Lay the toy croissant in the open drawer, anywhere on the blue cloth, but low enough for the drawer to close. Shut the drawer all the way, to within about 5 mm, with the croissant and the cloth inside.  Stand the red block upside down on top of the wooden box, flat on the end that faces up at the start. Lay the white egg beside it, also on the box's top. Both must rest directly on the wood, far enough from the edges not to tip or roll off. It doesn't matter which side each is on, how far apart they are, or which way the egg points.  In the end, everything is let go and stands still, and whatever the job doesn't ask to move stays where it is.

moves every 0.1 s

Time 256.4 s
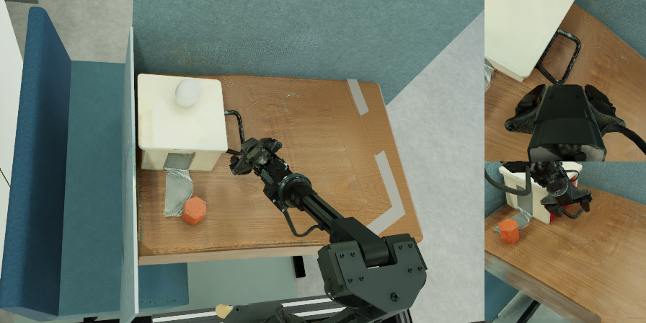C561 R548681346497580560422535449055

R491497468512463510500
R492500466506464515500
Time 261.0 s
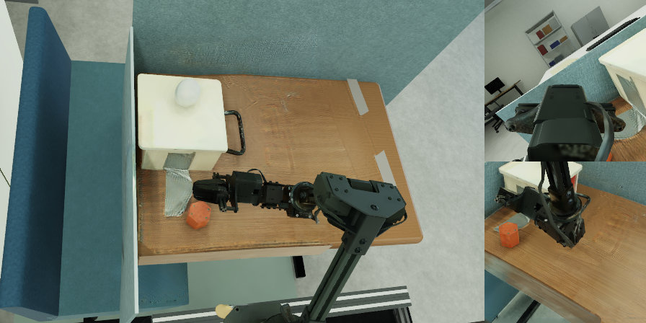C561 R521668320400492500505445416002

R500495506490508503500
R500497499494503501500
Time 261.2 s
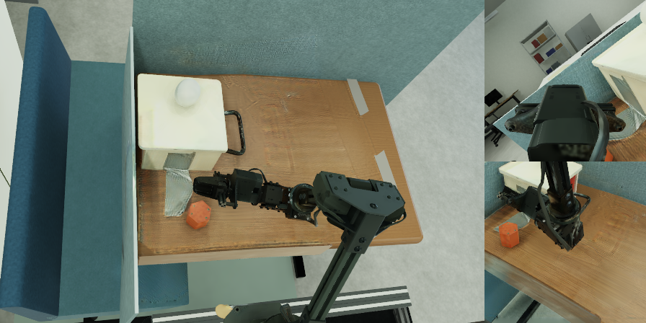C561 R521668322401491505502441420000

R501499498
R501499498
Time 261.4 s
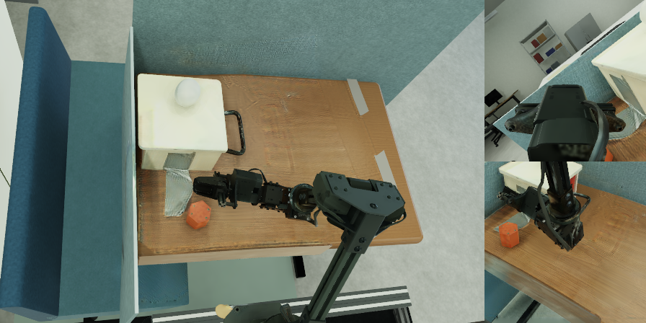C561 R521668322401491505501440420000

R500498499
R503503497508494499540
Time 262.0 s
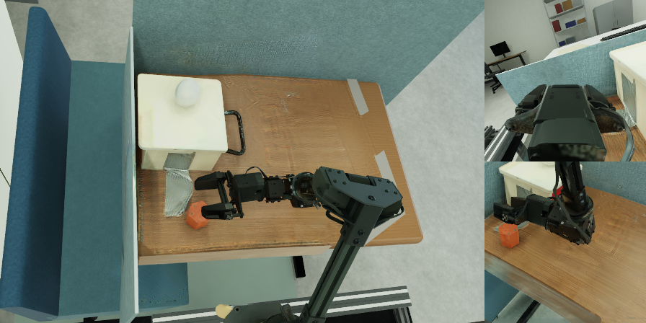C561 R525675317403503475523476406054

R509520494527476501500
R507519495518482501500
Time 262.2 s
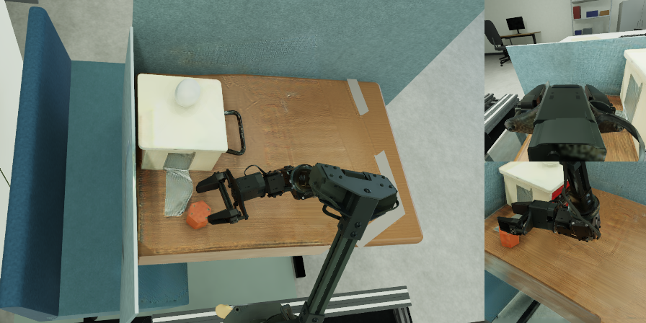C561 R527679316408509462537493407055

R504518497511489501500
R502511498505494501500
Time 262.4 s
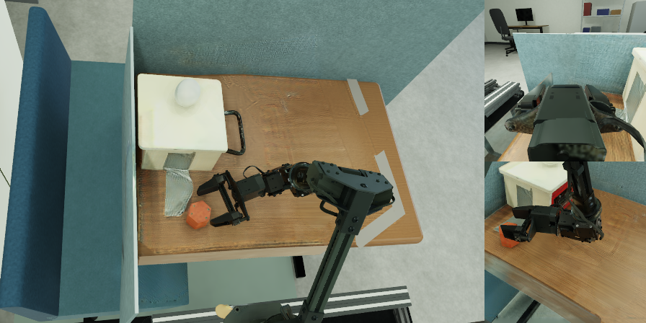C561 R528682316410511458542499409055

R500504499
hold
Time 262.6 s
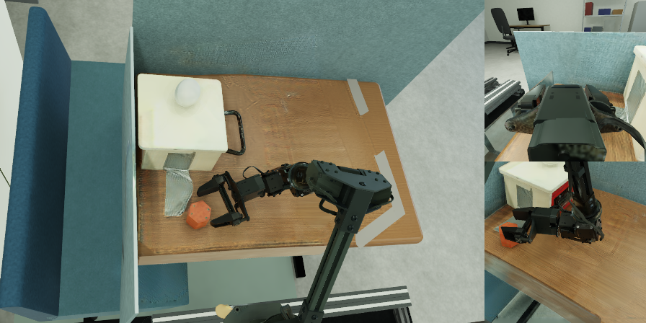C561 R528682316410511457543499410055

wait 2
R497511499501499501500
R495522500500501501500
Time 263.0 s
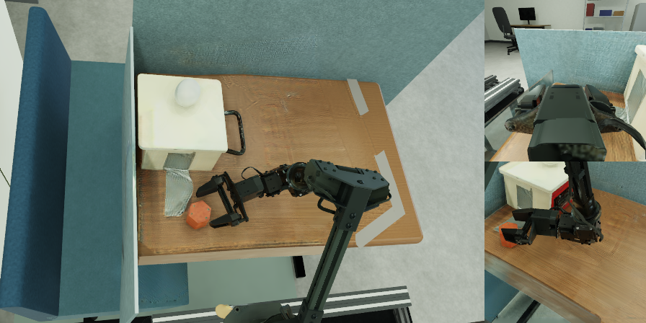C561 R528685315411510456544500410055

R494523498
R494520498500500501500
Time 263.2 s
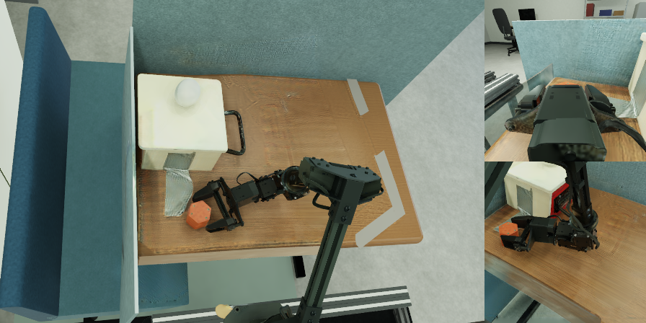C561 R527689315411509456544500410055

R495514498500500501460
R496510499500500500460
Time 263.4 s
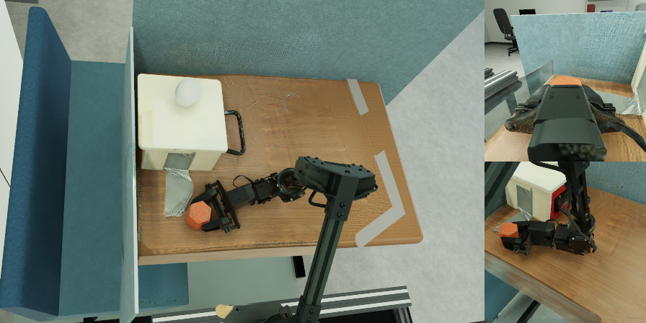C561 R526691314411509456544500410041

R498506500500500500460
R499504501500500499463
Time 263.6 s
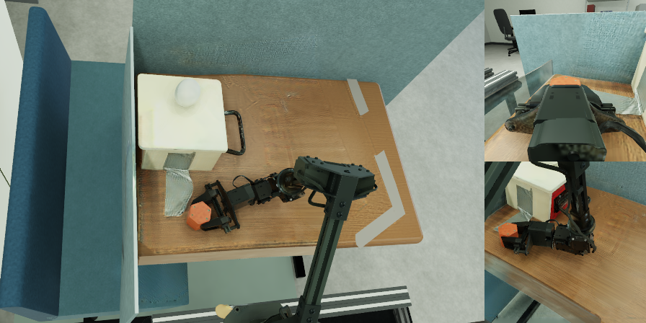C561 R526691314411508456544500410039

R499504500501500499463
R499503501501501499462
R499504500
R499504500
R499503501
R499503500
R499502500
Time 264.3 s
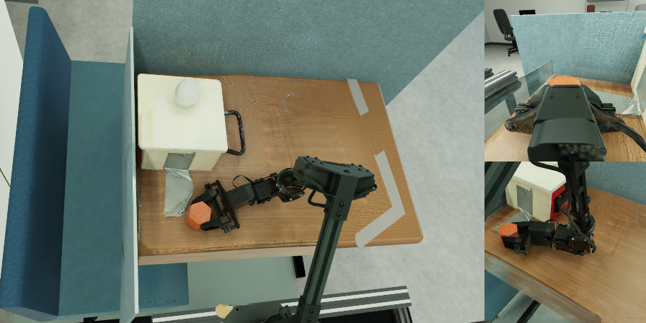C561 R526691315410508456544500410039

R499502500
R500502500
hold
R501484499497502500490
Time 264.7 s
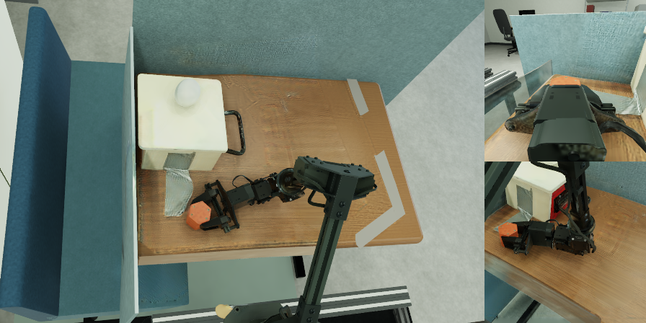C561 R526691315410509457543500410039

R503467498495504500490
R502453501485514500490
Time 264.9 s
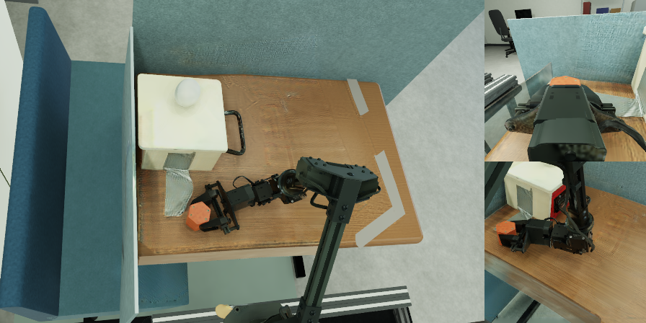C561 R525688314408509461538493408039

R501443504476524502490
R500451505470528504490
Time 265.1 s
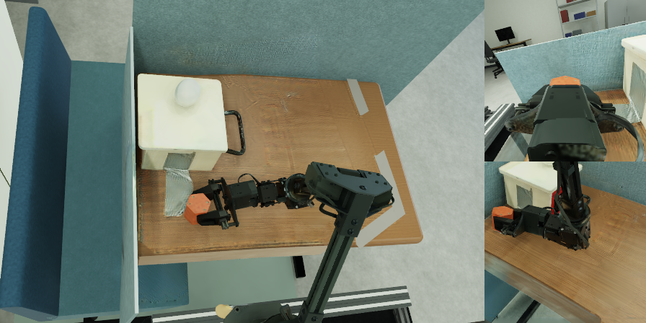C561 R523679315403504477521474406039

R502461507468530506490
R500468507467528509490
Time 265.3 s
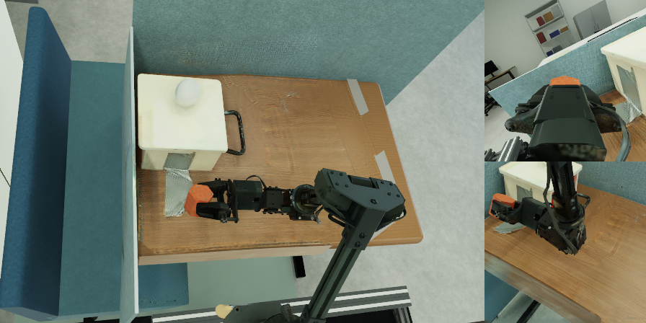C561 R523672318400497500502452412039

R498471506467526511490
R498475508466525512490
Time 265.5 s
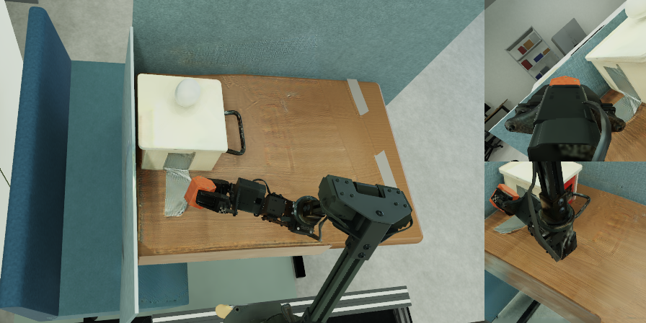C561 R523670320402495517490436424039

R497476508466524515490
R495477508468522519490
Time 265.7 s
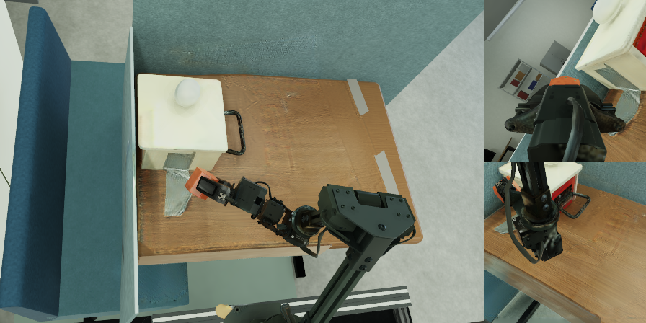C561 R523666324410494544483413453039

R493479507469520522490
R492481508471518525490
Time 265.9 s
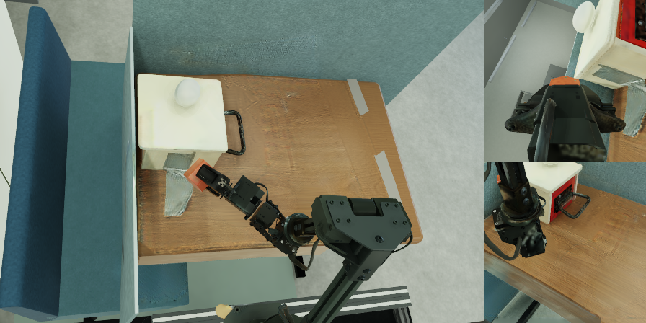C561 R523664328420494560491403479039

R491482508473517528490
R490482510475516531490
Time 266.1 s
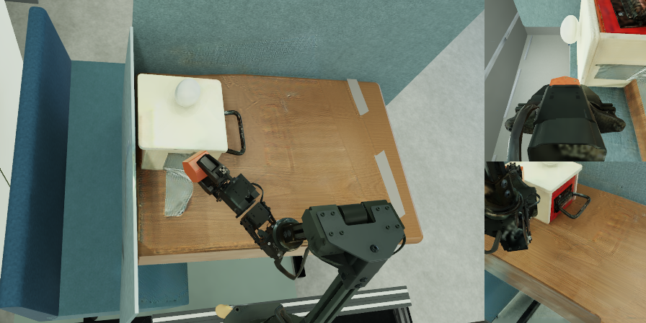C561 R522664330429495570503400496039

R489481511478515534490
R489484511480514536490
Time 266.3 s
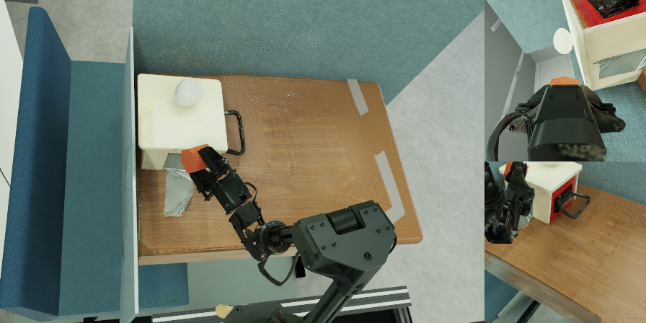C561 R522663334444496583532407517039

R489488510481514538490
R489488511484514540490
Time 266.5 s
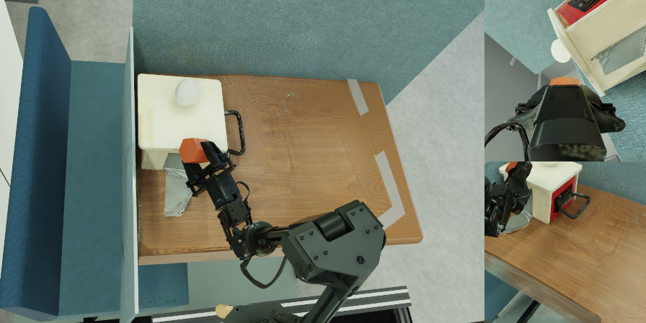C561 R521663336454496589552418523039

R489489511487514540490
R490491513489514541490
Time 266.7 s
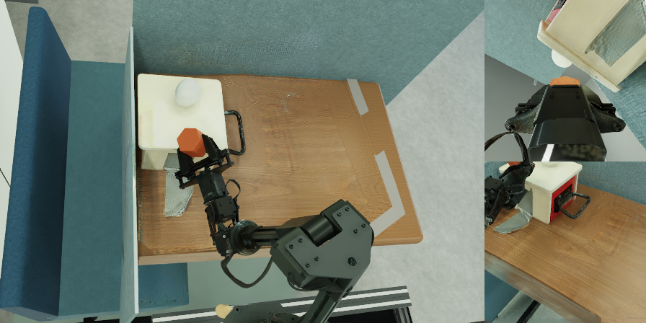C561 R520662339466496594575439524039

R491494514491514542490
R492497515495513537490
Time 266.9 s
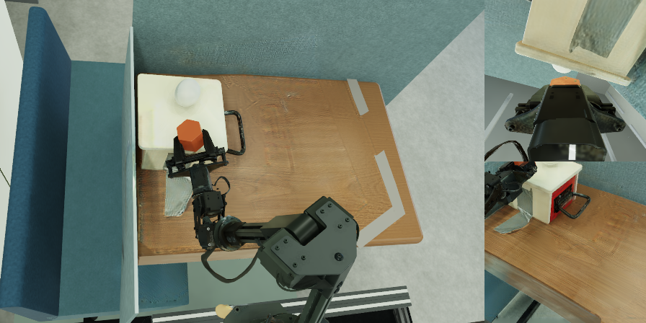C561 R518663343481497598594471517039

R494500516498512532490
R499502515501509522490
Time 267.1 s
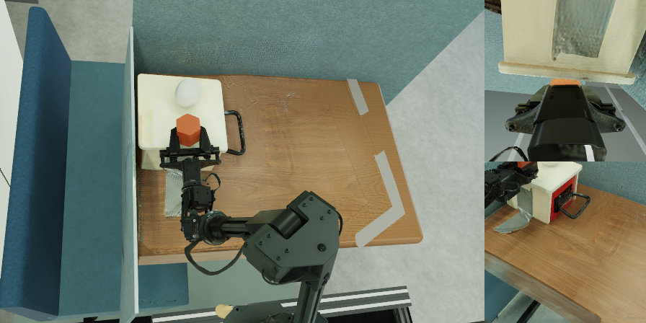C561 R517666346489498599599490511039

R503503514503506513490
R503500510504503508490
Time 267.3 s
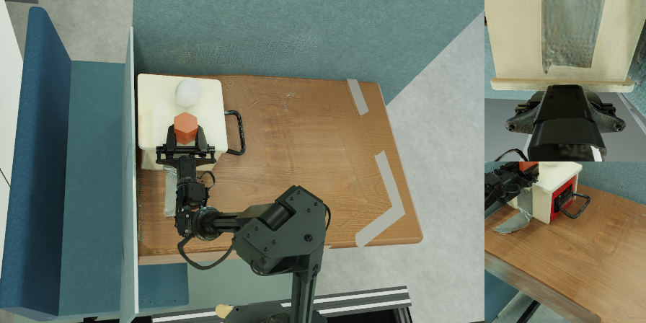C561 R516668348491499600599496509039

R503497508505501504490
R504495504505501503518
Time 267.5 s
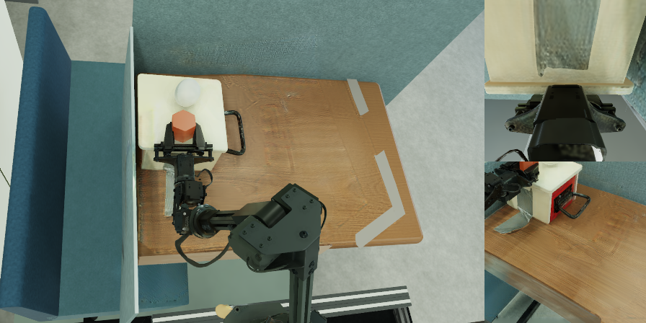C561 R515668349491497599600498509039

R504494503504501503518
R505494502503502502516
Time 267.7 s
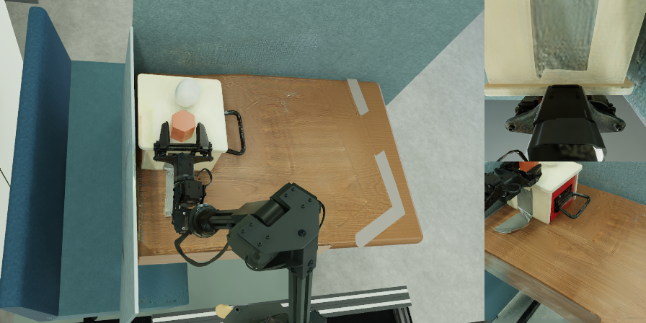C561 R515668349491496599600499509054

R505494502503502502500
R505494501503501502500
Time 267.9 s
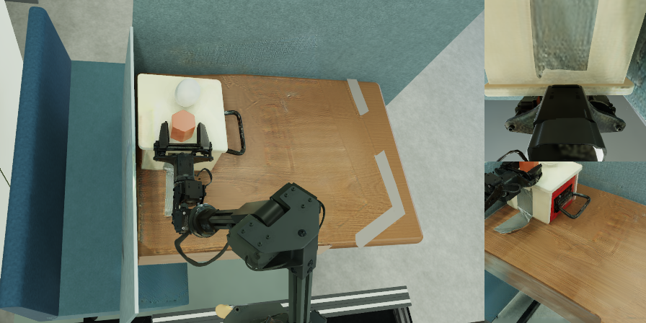C561 R515668349491496599600499509055

R504494501504501502500
R505495502503502502500
R503497502
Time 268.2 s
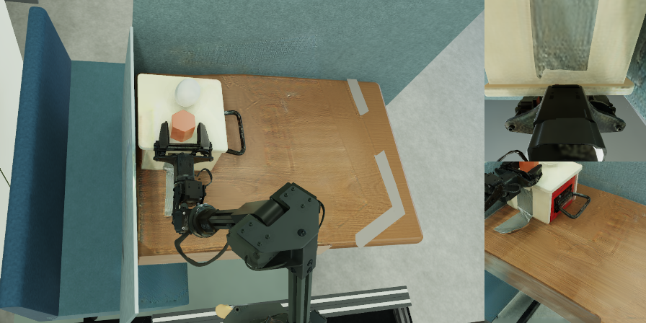C561 R515668349491496599600499509056

R503497501
R503498501
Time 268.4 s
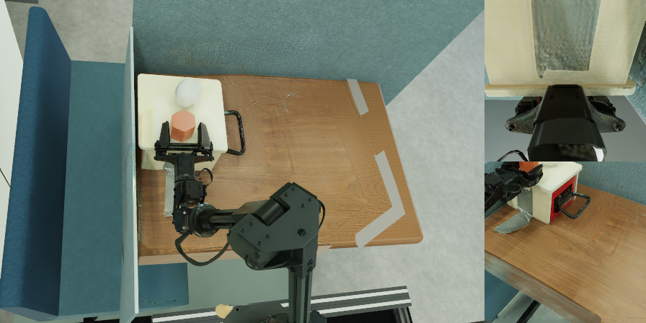C561 R516668349491496600600499509056

R502498500
R500498500
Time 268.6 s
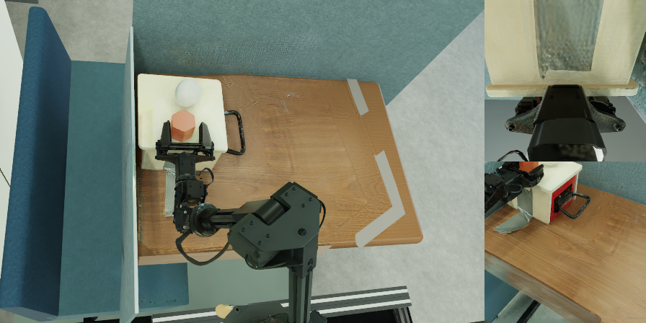C561 R516668349492496600600499508056

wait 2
R499492486500499500500
R497485472499498500500
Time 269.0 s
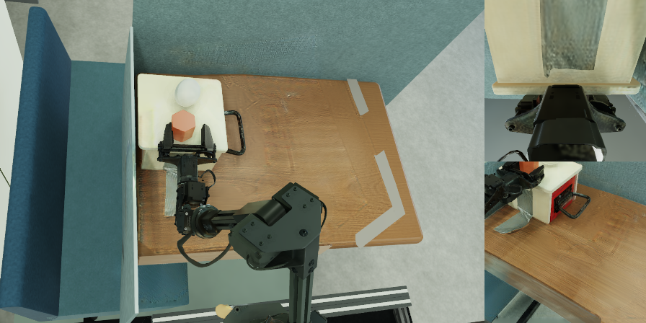C561 R518667347493497600600499507056

R499485469
R494484471501497500500
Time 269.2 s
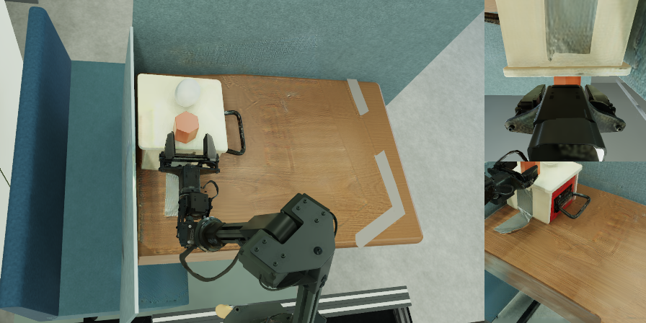C561 R518665341493497600600501507056

R495491483
R495495493
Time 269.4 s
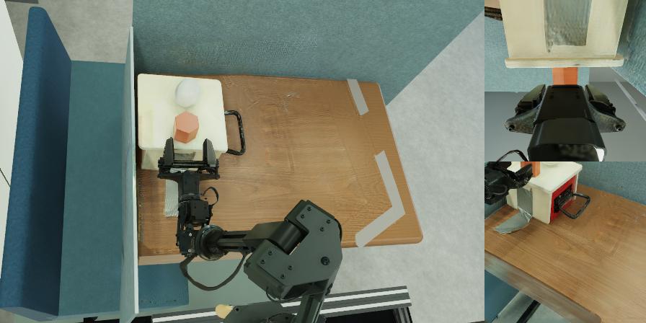C561 R518663339492497600600500508056

R497498497
R498498497
R497498497
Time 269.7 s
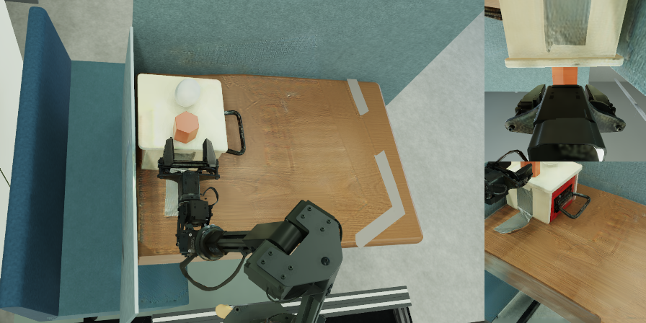C561 R517663339492497600600500508056

R497499497
R498499498
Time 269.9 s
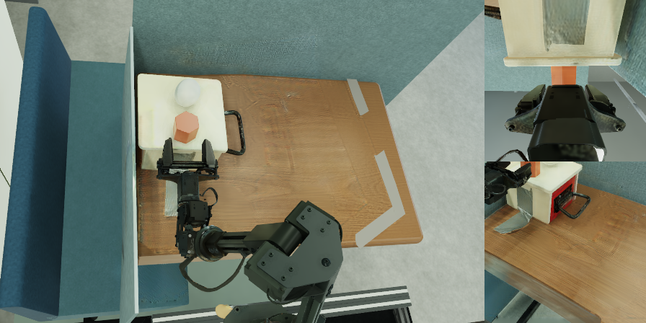C561 R517663339491497600600500509056

hold
hold
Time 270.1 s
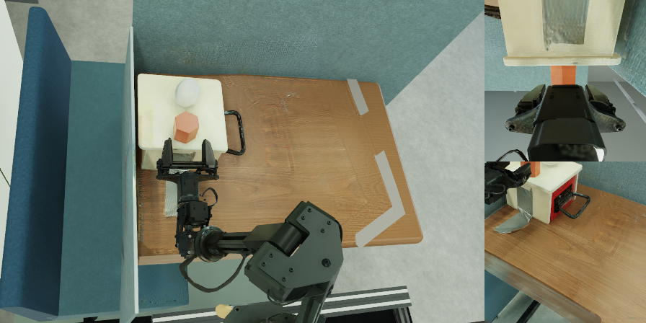C561 R517663338491497600600500509056

hold
hold
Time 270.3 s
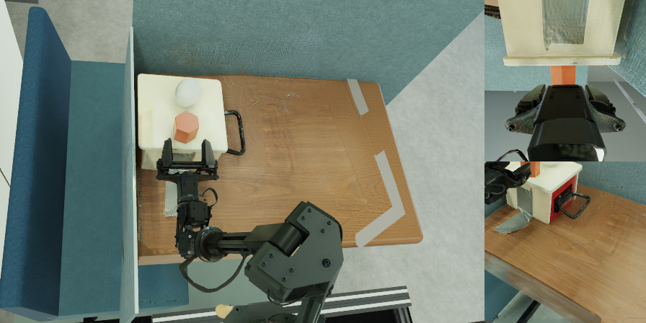C561 R517663338491497600600500509056

hold
hold
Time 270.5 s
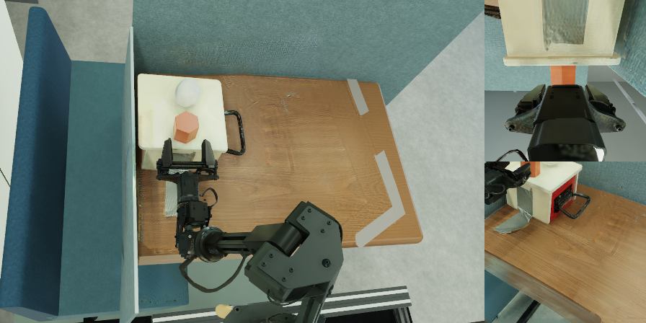C561 R517663338491497600600500509056

hold
hold
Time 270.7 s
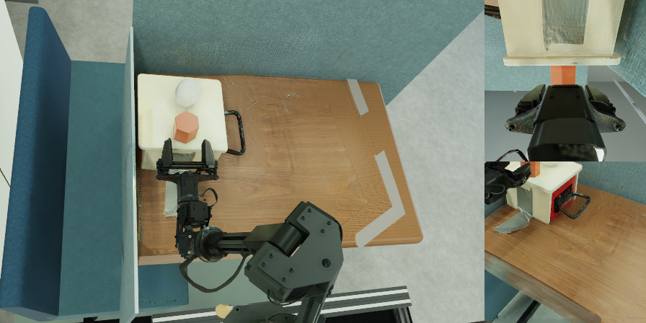C561 R517663338491497600600500509056

hold
hold
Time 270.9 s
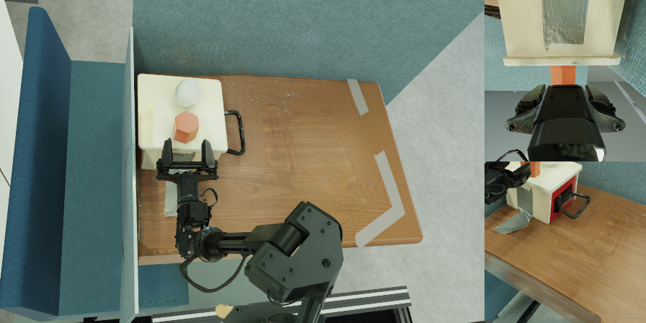C561 R517663338491497600600500509056

hold
hold
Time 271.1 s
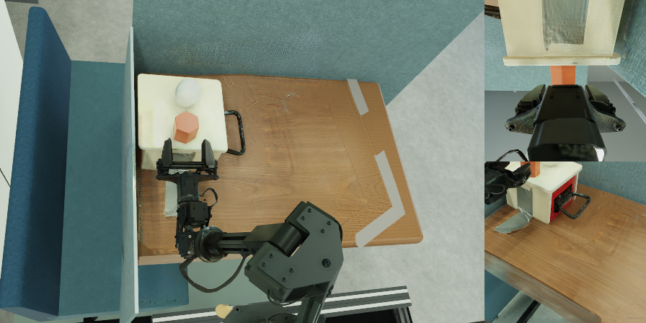C561 R517663338491497600600500509056

done
